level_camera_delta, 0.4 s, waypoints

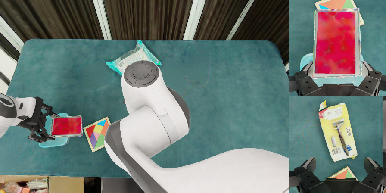R -13 647 194, 0 100 0, -14 0 -99, 85. L -372 752 206, 42 91 -5, 6 -9 -99, 78. Camera 849, -1 91 41, 100 1 0

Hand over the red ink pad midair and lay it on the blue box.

R500500500500500500501 L461503499500497500460
